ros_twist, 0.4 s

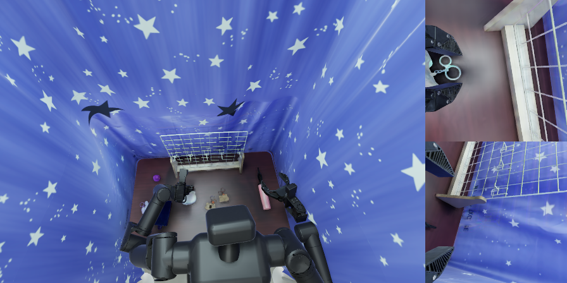R 371 -276 255, 87 35 -34, 37 -93 0, 108. L 395 215 43, 41 -6 -91, -16 -99 -1, 50. Camera 7 35 1316, 49 0 -87, -5 -100 -2

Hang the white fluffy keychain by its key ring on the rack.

right_twist: {linear: {x: 0.000, y: 0.001, z: 0.000}, angular: {x: 0.00, y: 0.00, z: 0.00}}
right_gripper: {position: 0.108}
left_twist: {linear: {x: 0.007, y: -0.007, z: -0.037}, angular: {x: 0.04, y: 0.25, z: -0.04}}
left_gripper: {position: 0.042}
